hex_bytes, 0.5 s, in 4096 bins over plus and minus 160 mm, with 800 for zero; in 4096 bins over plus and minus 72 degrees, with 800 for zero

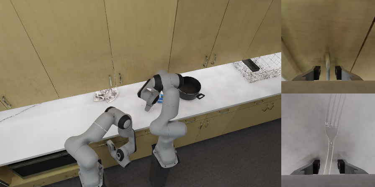R 67 1525 1131, -30 95 -4, -29 -13 -95, 37. L -304 1656 809, -69 6 72, 2 100 -7, 31. Camera 1541, 0 76 65, 100 0 0

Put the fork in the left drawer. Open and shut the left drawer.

800800800800800800FFF8058098007FE807800FFF
